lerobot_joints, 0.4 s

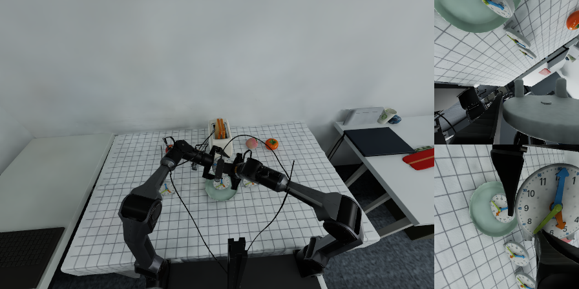R joints 51 91 -82 -22 55 -18, 309 -19 233, 54 19 -82, 83 -25 50, 0. L joints -18 102 -87 -54 68 -55, 338 13 230, -1 -79 -61, 79 -38 48, 92. Camera -112 53 874, 67 -2 -74, -6 -100 -2
{"right_j1.pos": 50.9, "right_j2.pos": 91.0, "right_j3.pos": -82.1, "right_j4.pos": -22.1, "right_j5.pos": 55.3, "right_j6.pos": -17.9, "right_grip.pos": 0, "left_j1.pos": -18.0, "left_j2.pos": 102.2, "left_j3.pos": -86.8, "left_j4.pos": -53.7, "left_j5.pos": 68.0, "left_j6.pos": -54.7, "left_grip.pos": 92}

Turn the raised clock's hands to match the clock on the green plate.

{"right_j1.pos": 51.4, "right_j2.pos": 91.5, "right_j3.pos": -82.3, "right_j4.pos": -22.5, "right_j5.pos": 54.2, "right_j6.pos": -17.3, "right_grip.pos": 0, "left_j1.pos": -18.0, "left_j2.pos": 102.2, "left_j3.pos": -86.8, "left_j4.pos": -53.7, "left_j5.pos": 68.0, "left_j6.pos": -54.7, "left_grip.pos": 78}
